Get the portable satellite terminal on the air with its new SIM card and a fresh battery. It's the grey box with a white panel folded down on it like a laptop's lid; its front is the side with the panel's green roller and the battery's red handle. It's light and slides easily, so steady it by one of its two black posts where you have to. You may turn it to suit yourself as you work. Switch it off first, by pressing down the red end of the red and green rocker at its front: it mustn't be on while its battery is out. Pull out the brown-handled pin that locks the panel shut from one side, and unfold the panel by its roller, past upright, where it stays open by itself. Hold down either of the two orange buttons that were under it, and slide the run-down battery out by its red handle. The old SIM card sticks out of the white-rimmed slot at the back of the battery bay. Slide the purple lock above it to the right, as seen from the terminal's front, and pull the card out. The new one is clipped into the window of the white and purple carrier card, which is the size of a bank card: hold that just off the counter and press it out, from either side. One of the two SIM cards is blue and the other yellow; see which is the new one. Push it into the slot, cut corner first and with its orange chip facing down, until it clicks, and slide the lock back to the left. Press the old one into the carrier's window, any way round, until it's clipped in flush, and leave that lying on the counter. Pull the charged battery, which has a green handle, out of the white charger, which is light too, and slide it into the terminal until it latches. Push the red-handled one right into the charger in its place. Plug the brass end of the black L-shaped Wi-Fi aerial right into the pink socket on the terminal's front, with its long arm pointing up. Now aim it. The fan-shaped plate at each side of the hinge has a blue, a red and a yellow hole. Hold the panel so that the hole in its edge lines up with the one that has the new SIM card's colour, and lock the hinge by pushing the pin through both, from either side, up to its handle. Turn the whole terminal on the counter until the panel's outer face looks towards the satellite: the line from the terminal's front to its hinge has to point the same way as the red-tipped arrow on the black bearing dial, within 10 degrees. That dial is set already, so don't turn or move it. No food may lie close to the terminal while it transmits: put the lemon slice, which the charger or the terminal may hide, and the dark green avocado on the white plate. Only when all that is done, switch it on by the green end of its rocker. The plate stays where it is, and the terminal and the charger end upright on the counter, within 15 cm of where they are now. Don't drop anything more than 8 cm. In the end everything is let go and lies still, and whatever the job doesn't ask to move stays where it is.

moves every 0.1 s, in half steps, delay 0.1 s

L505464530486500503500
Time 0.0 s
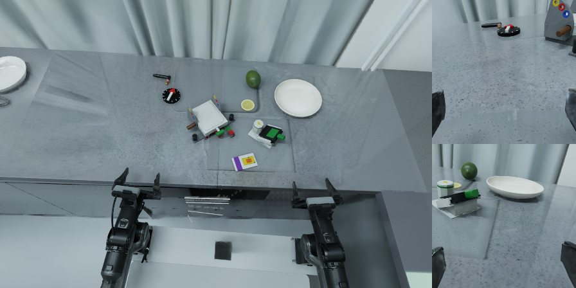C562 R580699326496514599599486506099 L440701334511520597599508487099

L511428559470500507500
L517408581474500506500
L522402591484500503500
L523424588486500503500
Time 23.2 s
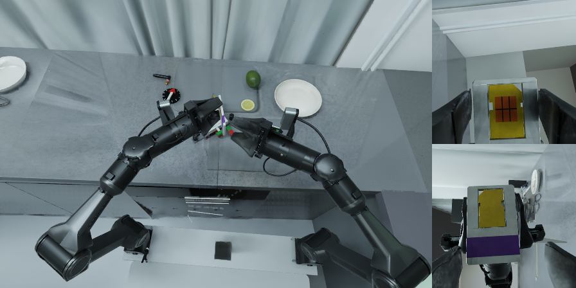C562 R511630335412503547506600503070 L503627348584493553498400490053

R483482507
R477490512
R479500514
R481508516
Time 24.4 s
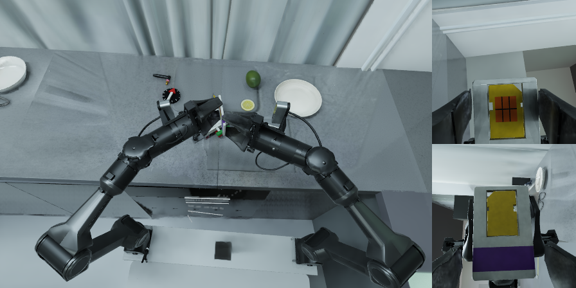C562 R506628337411501545504600506070 L503627348584493553498400490053

R494502504
R494502504
R496502504
hold
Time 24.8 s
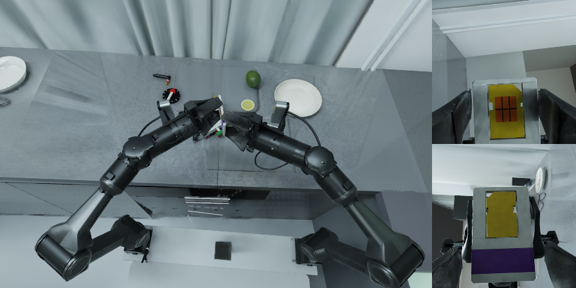C562 R506628338411501546505600506070 L503627348584493553498400490053

hold
hold
hold
R500500500500500502460
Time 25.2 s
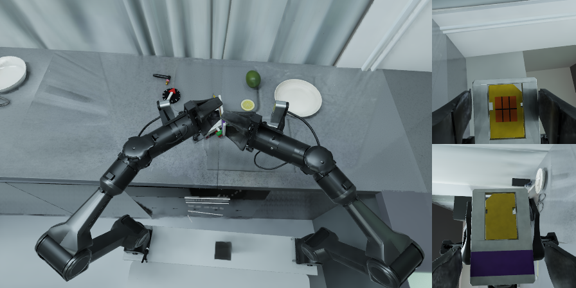C562 R506628338411501546505600506070 L503627348584493553498400490053

R500500500500500502460
R500500500500500500460
R500502500500500500460
R500502500500500500460
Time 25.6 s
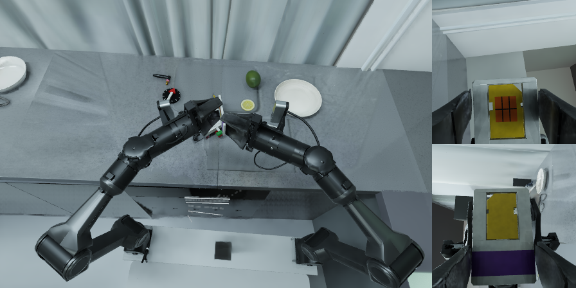C562 R505628338411501546504600507053 L503627349584493553499401490053

R500500500500500500460
hold
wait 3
L500500500498500500515
L500500500498500500515
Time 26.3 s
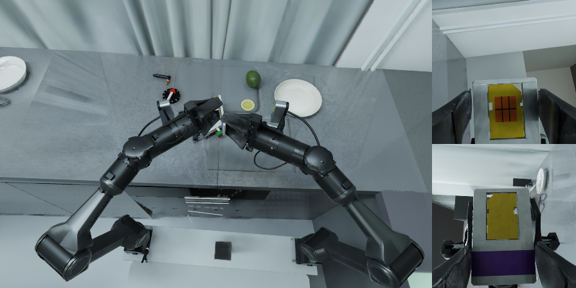C562 R505628338411501546504600507053 L503627349584493553499401490054

L500500500498500500513
hold
hold
hold
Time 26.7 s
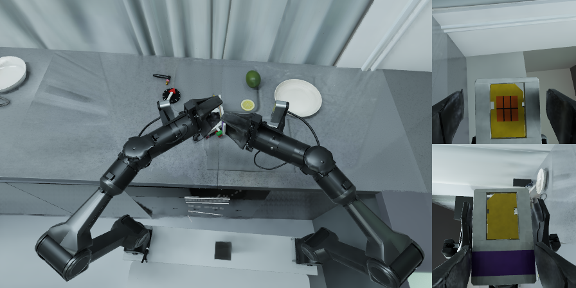C562 R506628338411501546504600507053 L503627349584494553498400492067

hold
L481506486504504504500
L463514471507508507500
L468514473507506507500
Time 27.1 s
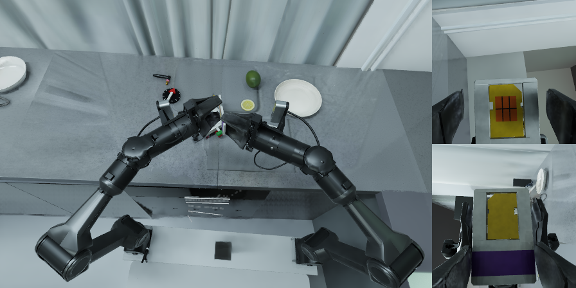C562 R506628338411501546504600507053 L502627348584494553499400491067

L484510479504506504500
R510530499507494487490 L495508490
R520558500516488475490 L496508498
R528580502523482464490 L496504500
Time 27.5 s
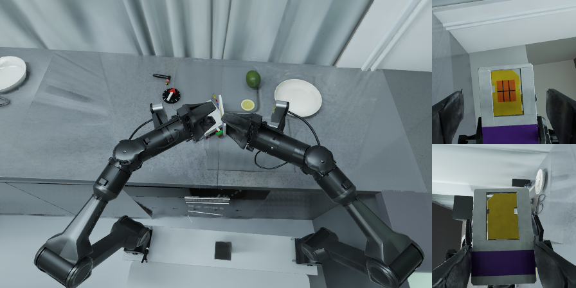C562 R506630339411502545507599509053 L499628345586495551502401488067

R530584497525478460490 L496502498
R530584495525476460490 L510514499507510507493
R530588495525476460490 L524526498518520519493
R530592495525476460490 L536536499524528526489
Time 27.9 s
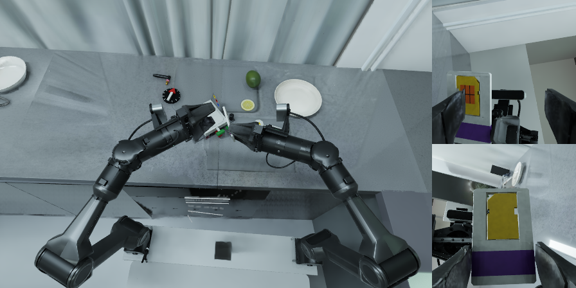C562 R512642339409516537526594524053 L499629345587496549503401485063

R530592497523476460490 L540542503526532528493
R530590497523476462490 L540538503526532526490
R532590497521476462490 L540536501528532526493
R532590497521476462490 L538538501528532526491
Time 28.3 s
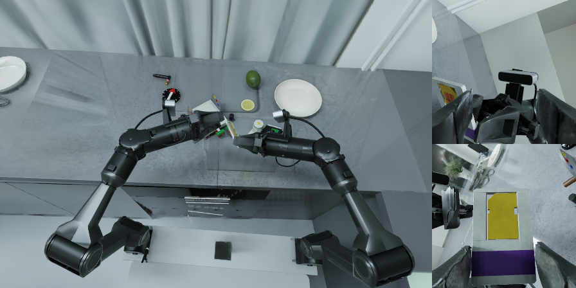C562 R517655340410530531541582540053 L504636345593503535514405473051

R532588495519478462490 L538542501528532526494
R532588495519478462490 L536548499528534526491
R532588495519478464490 L536554499528532526494
R532590497519478464490 L536562497528532524490
